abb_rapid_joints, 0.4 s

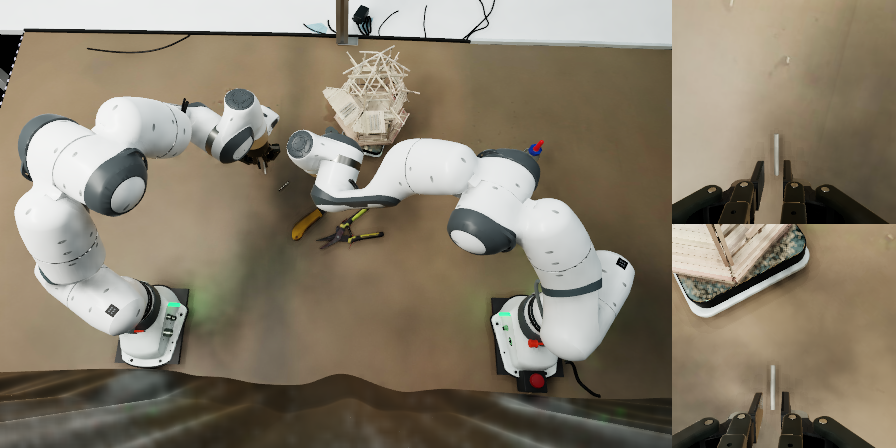R joints 54 46 4 -86 -26 125 118, 428 20 40, 22 -23 -95, -71 -70 0, 20. L joints -32 21 0 -130 2 151 -46, 461 250 41, 0 0 -100, 22 -98 0, 20. Camera -149 -15 1273, 32 2 -95, 3 -100 -1
T_ROB_R: MoveAbsJ [54.3,45.5,4.4,-86.3,-25.6,124.9,118.1], vmax, fine, tool0;
T_ROB_R: g_MoveTo 19.9;
T_ROB_L: MoveAbsJ [-32.2,21.4,0.4,-129.9,2.3,151.2,-46.1], vmax, fine, tool0;
T_ROB_L: g_MoveTo 19.7;

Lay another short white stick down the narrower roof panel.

T_ROB_R: MoveAbsJ [54.2,47.9,3.8,-85.8,-25.9,126.9,118.3], vmax, fine, tool0;
T_ROB_R: g_MoveTo 19.6;
T_ROB_L: MoveAbsJ [-32.2,21.4,0.4,-129.9,2.2,151.3,-46.1], vmax, fine, tool0;
T_ROB_L: g_MoveTo 20.3;
